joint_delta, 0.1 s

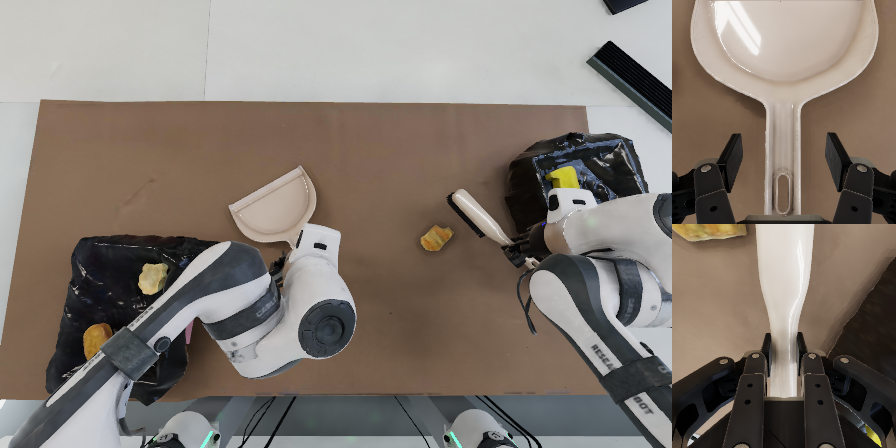R joints 2 0 -5 -128 -2 128 -41, 520 -423 102, -3 -2 -100, 66 -75 0, 24. L joints -5 10 -39 -117 37 127 -94, 514 81 116, 33 21 -92, 52 -85 -1, 66. Camera 474 6 761, 14 -2 -99, 0 -100 2

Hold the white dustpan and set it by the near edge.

R500499500494501504500477 L500500500500500500500499
